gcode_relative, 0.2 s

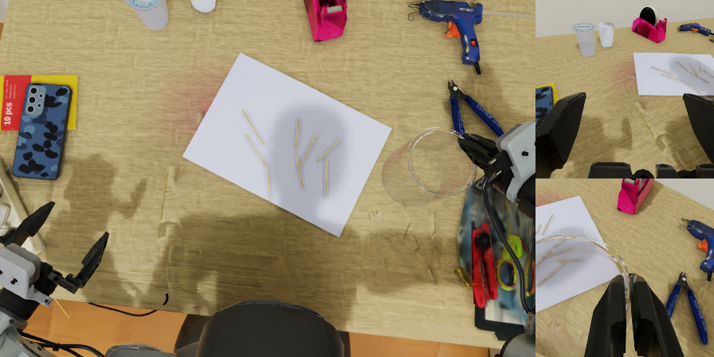R 350 -245 178, 60 60 -54, 70 -71 -1, 3. L 157 280 182, 90 -36 -26, -37 -93 3, 82. Camera 149 32 844, 16 0 -99, 14 -99 2

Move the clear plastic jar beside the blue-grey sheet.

T1 G91 G1 X5.0 Y-9.6 Z-5.1 A0.0 B0.1 C-1.5 S0.0
